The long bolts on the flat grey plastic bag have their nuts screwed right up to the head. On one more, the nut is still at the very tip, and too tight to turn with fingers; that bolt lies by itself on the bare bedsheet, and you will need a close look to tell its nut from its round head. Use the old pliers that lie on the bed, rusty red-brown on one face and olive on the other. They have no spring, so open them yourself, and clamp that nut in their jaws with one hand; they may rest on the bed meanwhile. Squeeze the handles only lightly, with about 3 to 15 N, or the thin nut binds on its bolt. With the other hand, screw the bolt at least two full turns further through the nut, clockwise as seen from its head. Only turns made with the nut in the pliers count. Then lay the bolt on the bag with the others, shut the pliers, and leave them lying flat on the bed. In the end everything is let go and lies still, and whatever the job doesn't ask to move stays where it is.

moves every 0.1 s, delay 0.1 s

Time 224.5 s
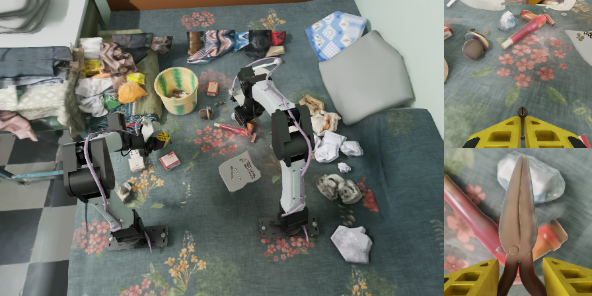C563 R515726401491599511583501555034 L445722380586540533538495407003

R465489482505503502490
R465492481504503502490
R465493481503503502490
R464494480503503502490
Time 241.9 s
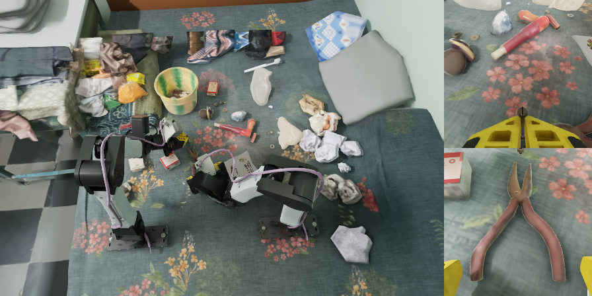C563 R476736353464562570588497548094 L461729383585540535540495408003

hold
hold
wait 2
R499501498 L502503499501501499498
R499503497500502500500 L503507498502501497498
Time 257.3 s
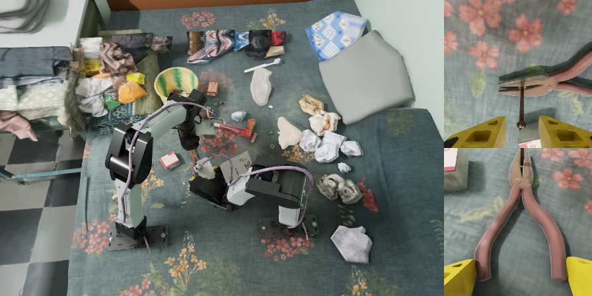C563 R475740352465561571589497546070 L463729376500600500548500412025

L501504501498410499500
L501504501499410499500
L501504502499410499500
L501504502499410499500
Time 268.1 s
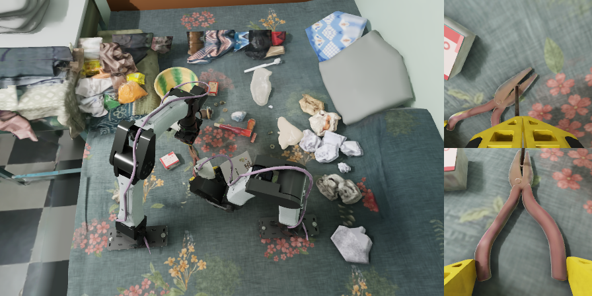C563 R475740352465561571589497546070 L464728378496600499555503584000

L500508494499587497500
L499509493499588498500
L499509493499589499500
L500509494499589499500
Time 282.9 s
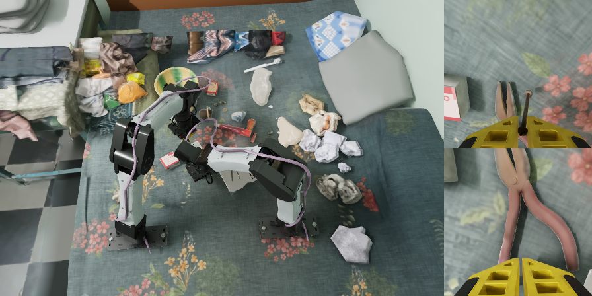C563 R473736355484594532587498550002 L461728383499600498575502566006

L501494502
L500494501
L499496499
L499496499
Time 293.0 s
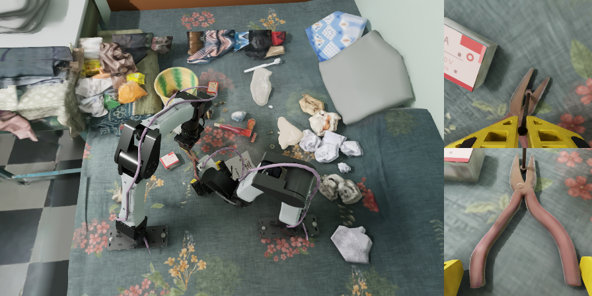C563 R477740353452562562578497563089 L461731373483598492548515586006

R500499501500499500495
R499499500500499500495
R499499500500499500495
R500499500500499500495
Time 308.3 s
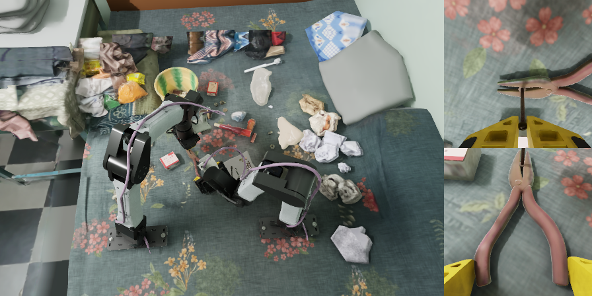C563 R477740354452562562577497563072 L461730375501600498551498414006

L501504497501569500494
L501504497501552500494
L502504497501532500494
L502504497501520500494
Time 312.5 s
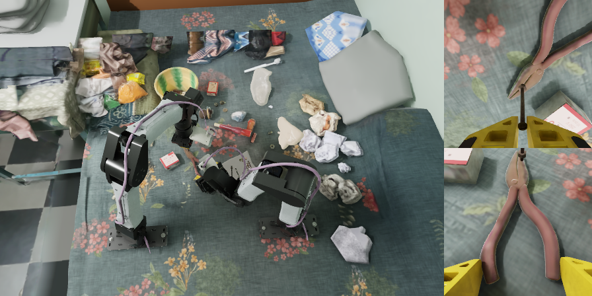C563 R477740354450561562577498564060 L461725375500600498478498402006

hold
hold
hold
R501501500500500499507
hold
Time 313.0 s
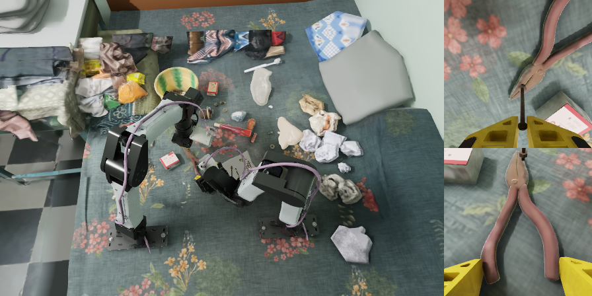C563 R477740354450561562577498564059 L461725375500600499478499402006

hold
hold
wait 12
R501501500499500500525
R501501500499500500525
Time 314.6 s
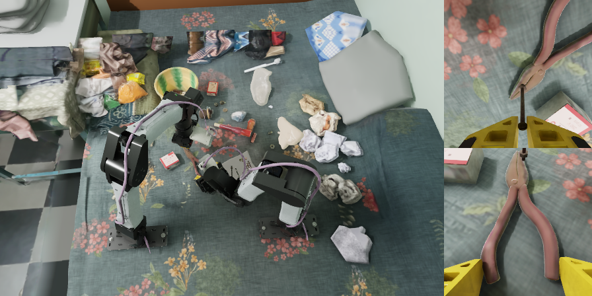C563 R477740354451562562577497564069 L461725375500600499478499402006

R499497500500500501515
R498495499
R505470497494501497500
R512445495488502492500
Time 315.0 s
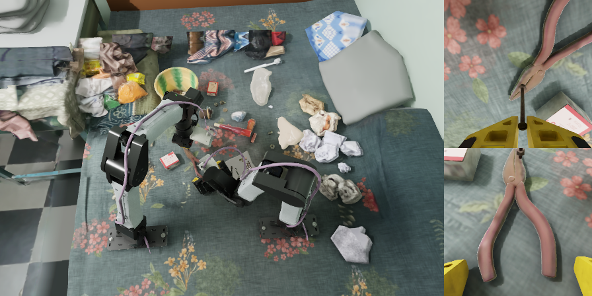C563 R478740353454564561577495563084 L461725375500600498478498402006

R527428502486506492500
R542431508484510492500
R566458508481514488500
R578475503479515485500
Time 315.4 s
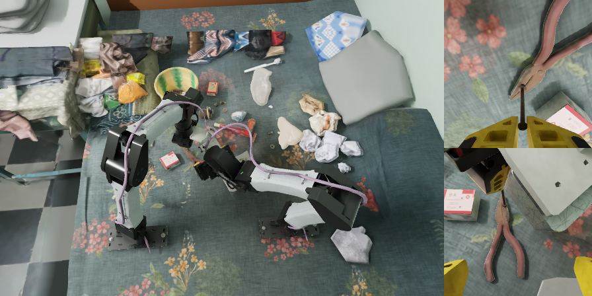C563 R484714358459567562582498557084 L461725375500600498478498402006

R580475502479516488500 L519494495497506490500
R577466503482515493500 L539487490494512481500
R575465504484515496500 L555485486490517472500
R574467503484514497500 L566483483489520468500
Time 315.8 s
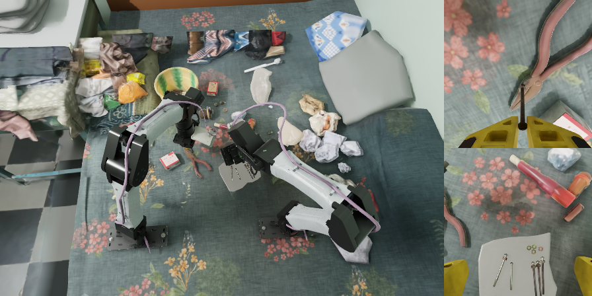C563 R512705363482582555593496537084 L466725374509599495472497404006

R573472503484513498500 L568490480486522466500
R572474505484513499500 L568496477483522466500
R543484501489506501500 L567504477481522467500
R514492497493499502500 L566507477480521468500
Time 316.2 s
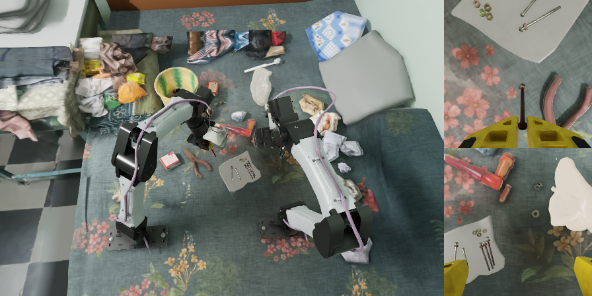C563 R543695367500591542599494512084 L488725368537589473450495414006

R492497494497494504500 L563511477480520469500
R490494499500495505500 L561512477480519469500
R491492504503497505500 L542504482485513477500
R491491506504498505500 L523494487490507485500
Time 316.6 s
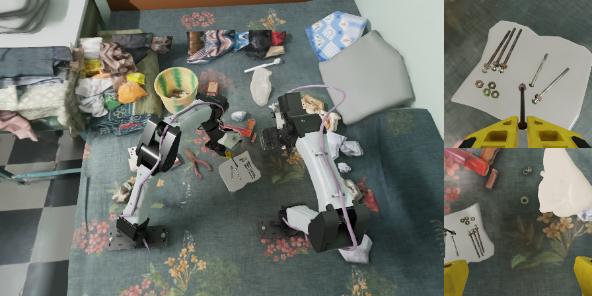C563 R543696364498593537599496516084 L507734363550570449433495426007

R493491506504499504500 L508486491495503492500
R495493506504499503500 L505485495497501494500
R497495505503500502500 L503488496497501496500
R498497504 L502489497497500497500
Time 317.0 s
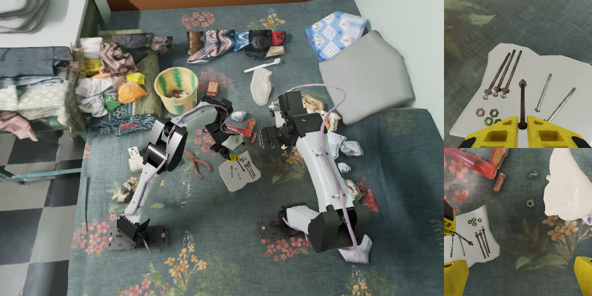C563 R541695365494592539598499517084 L509733360552566446430496429006

R499498503 L502491497498500498500
R500498502 L501495498
L500497499
L500498500
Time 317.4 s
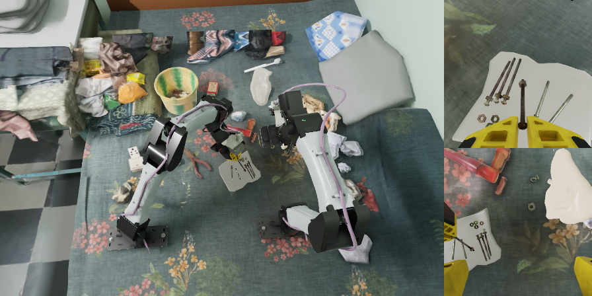C563 R541694365494592540598499518084 L509731360553564444430496429006

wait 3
L500502501
L501506501
L501509501
L501513501
L498517503
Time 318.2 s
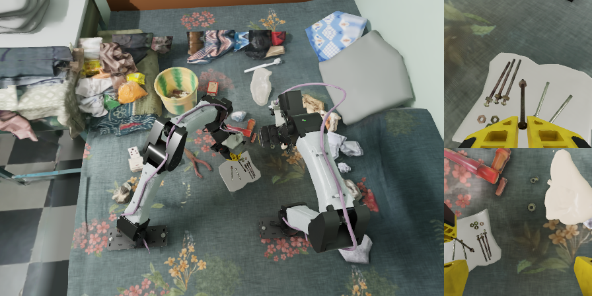C563 R541694365494592540598499518084 L509731360554564444430497429006

L495521504
L495520503
L493523503
L492524503
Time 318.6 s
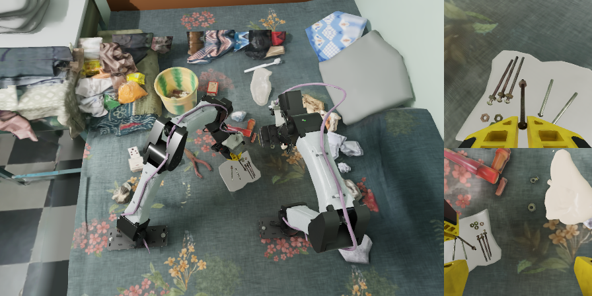C563 R541694365494591540598499517084 L509733361554564445430498429006

L492523504
L493524503
L493525502
L494525501
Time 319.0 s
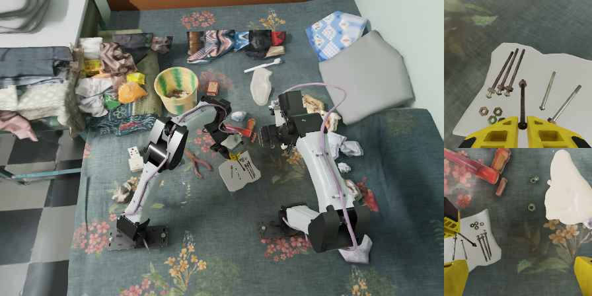C563 R541694365494591540598499517084 L509735362554564445430498429006

L493523501
L493523500
L494522500
L494522500499500503500
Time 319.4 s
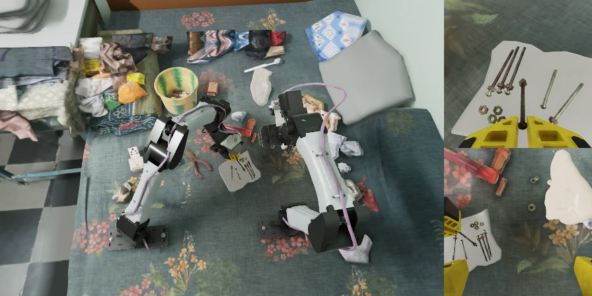C563 R541694365494591540598499517084 L509736362555563445430499429006

L494522500499500503500
L494521500499500503500
L494519499499500503500
L495513499499500503500
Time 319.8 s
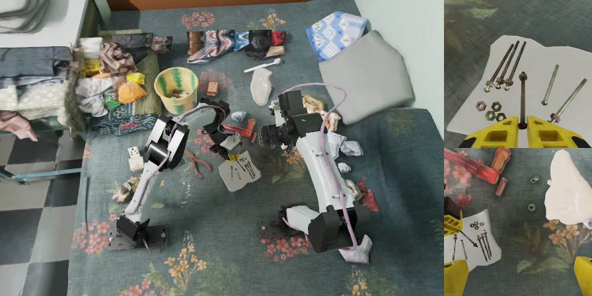C563 R541694365494591540598499517084 L508739363555562445430498428006

L497507499
L498503499
L498500499
hold
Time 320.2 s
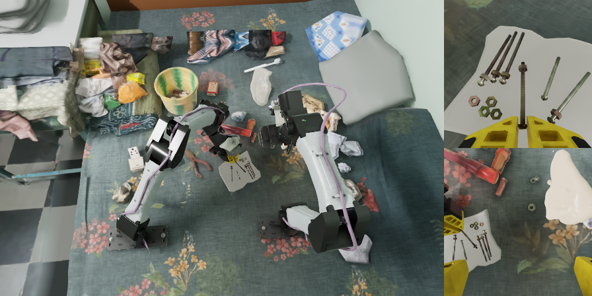C563 R541694365494591540598499517084 L507741362554563444430497428006

hold
hold
L500498499
L500498499
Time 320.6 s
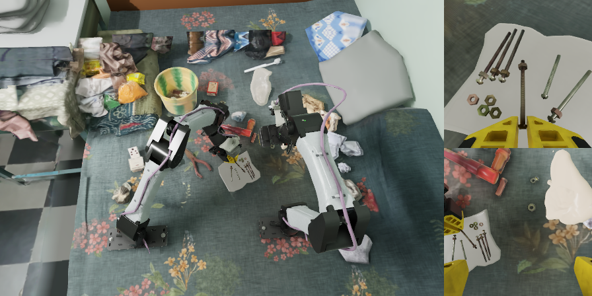C563 R541694365494591540598499517084 L507742362553564444430496428006

L500498499
L500498499
L500498499
L500498499
L500498499
L501498499
L501497500
L500497500
L500497501
L501498501
L501498501
L501498501501500499514
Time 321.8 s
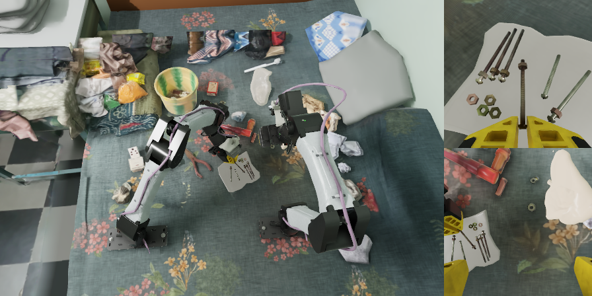C563 R541694365494591540598499517084 L507742362553564444430495429006

L501498501501500499508
L501497501
L502496501
L502491501
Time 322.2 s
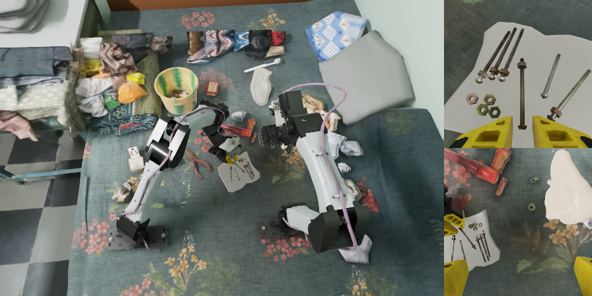C563 R541694365494591540598499517084 L506742362553564444430495429015

L502486501
L499472500503494502505
L498459499507488505505
L490446494510483508513
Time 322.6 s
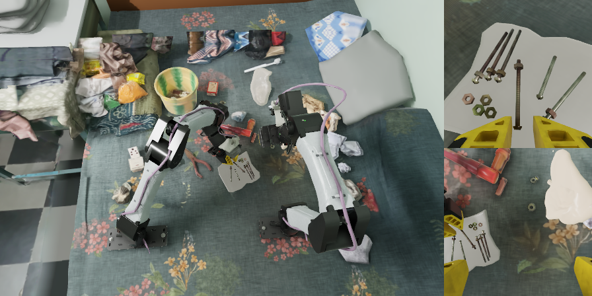C563 R541694365494591540598499517084 L504739360552565445433491426019

L486441492513480508511
L492459498511485505506
L498481504507490503500
L504500510504495501500
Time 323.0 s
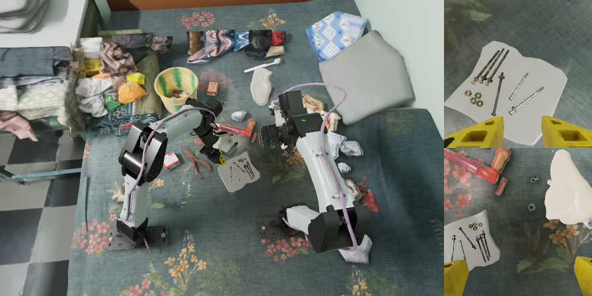C563 R541694365494591540598499517084 L500722357555573460445496417029

L503507507501497501500
L504505506
L504505505
L503505504
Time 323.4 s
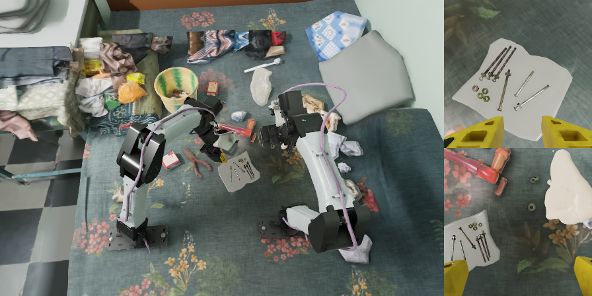C563 R541694365494591540598499517084 L500723358555574462447496415029

L503504503
L502503501
L501502500
hold
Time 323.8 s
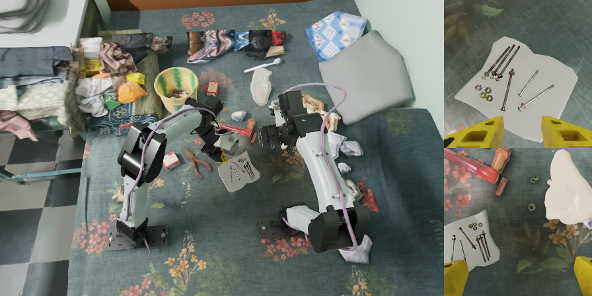C563 R541694365494591540598499517084 L501724359555574462448496415029

hold
hold
hold
hold
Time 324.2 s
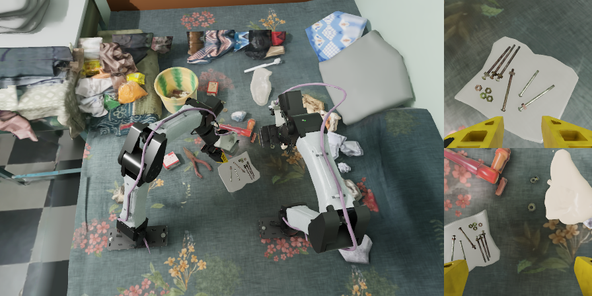C563 R541694365494591540598499517084 L501724359555574463448496415029

hold
hold
hold
hold
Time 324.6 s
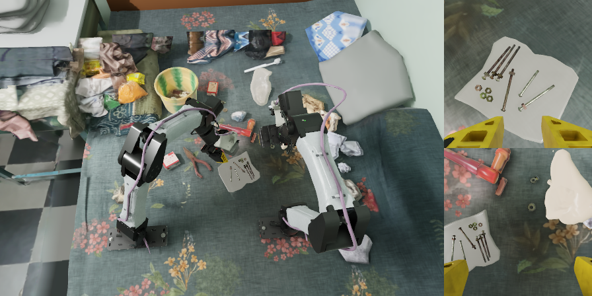C563 R541694365494591540598499517084 L501724359555574462448496415029

hold
hold
hold
hold
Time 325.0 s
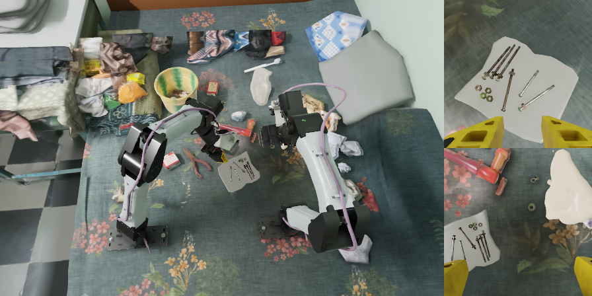C563 R541694365494591540598499517084 L501724359555574462448496415029

done
